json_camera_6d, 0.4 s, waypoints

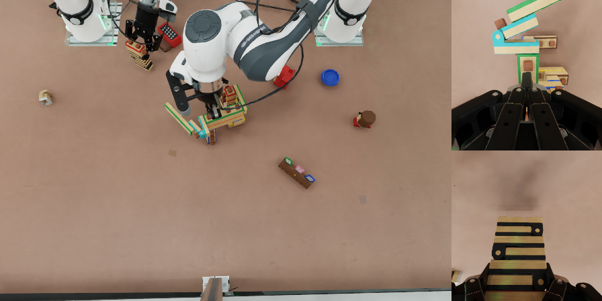R -320 -357 1109, -35 78 52, 86 49 -16, 64. L -45 -119 892, -1 32 95, -35 -89 30, 1. Camera 1050, 2 -32 -95
{"right": {"position": [-0.320, -0.357, 1.109], "rotation": [0.380, -0.391, 0.839, 0.856, 0.493, -0.158], "gripper": 0.064}, "left": {"position": [-0.045, -0.119, 0.892], "rotation": [-0.937, 0.328, -0.120, -0.349, -0.888, 0.298], "gripper": 0.001}}

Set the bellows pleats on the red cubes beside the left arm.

{"right": {"position": [-0.352, -0.386, 1.091], "rotation": [0.650, -0.262, 0.714, 0.623, 0.721, -0.303], "gripper": 0.023}, "left": {"position": [-0.045, -0.119, 0.892], "rotation": [-0.937, 0.329, -0.120, -0.350, -0.888, 0.299], "gripper": 0.000}}
